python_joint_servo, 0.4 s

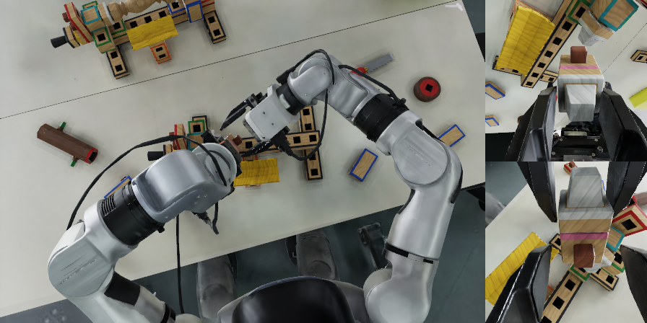R joints -105 -48 107 27 75 -25 70, 292 9 181, -25 79 -56, 87 44 23, 50. L joints -124 52 -78 -3 52 -80 -24, 272 33 201, 36 -22 -91, 86 46 23, 31. Camera 146 32 834, 16 -4 -99, -22 -98 0
right.servo_j([-1.835, -0.837, 1.863, 0.476, 1.313, -0.428, 1.218])
right.gripper.move(0.050)
left.servo_j([-2.165, 0.900, -1.363, -0.044, 0.907, -1.394, -0.416])
left.gripper.move(0.031)

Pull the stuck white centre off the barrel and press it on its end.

right.servo_j([-1.833, -0.813, 1.880, 0.445, 1.286, -0.416, 1.161])
right.gripper.move(0.051)
left.gripper.move(0.000)
